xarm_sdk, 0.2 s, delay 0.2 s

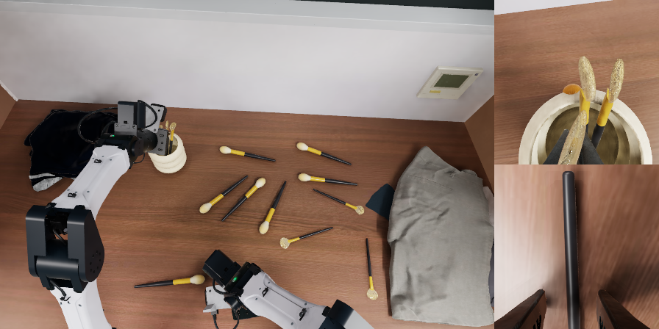R 147 -51 13, -1 0 -100, 98 19 -1, 33. L 558 214 124, 62 -11 -78, -16 -99 2, 7. Camera 65 -45 903, 47 0 -88, 5 -100 2
right.set_servo_cartesian([146.7, -51.4, 13.2, -179.4, -0.4, 101.0])
right.set_gripper_position(312)
left.set_servo_cartesian([558.0, 214.3, 123.9, 178.7, -39.1, -8.2])
left.set_gripper_position(61)

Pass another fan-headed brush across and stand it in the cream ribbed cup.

right.set_servo_cartesian([146.1, -54.4, 11.2, -179.4, 0.2, 101.2])
right.set_gripper_position(276)
left.set_servo_cartesian([556.2, 213.5, 124.3, 178.7, -38.8, -8.2])
left.set_gripper_position(0)
